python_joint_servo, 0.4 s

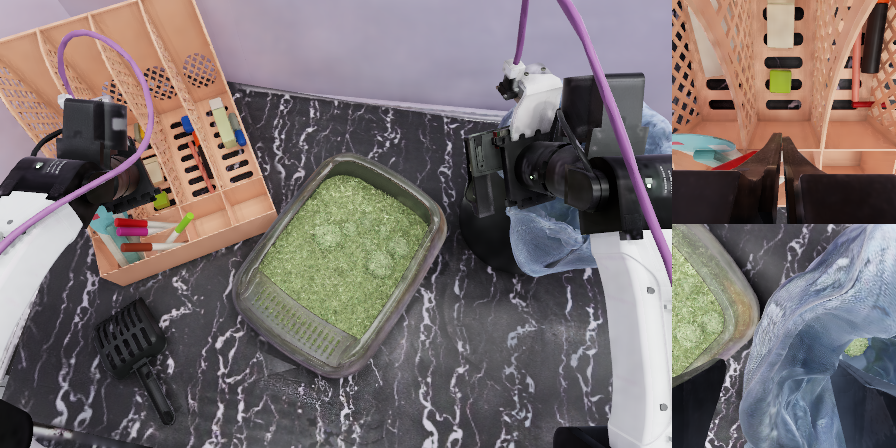R joints 11 132 146 -70 -9 -11, 514 -186 224, 52 25 -82, 42 -91 -1, 88. L joints 3 113 94 -43 -14 -24, 460 360 121, 44 27 -85, 52 -86 0, 0. Camera 229 2 775, 33 5 -94, 15 -99 0
right.servo_j([0.187, 2.307, 2.551, -1.221, -0.155, -0.187])
right.gripper.move(0.088)
left.servo_j([0.057, 1.969, 1.648, -0.754, -0.253, -0.423])
left.gripper.move(0.000)

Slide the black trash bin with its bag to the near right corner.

right.servo_j([0.187, 2.307, 2.555, -1.222, -0.154, -0.187])
right.gripper.move(0.084)
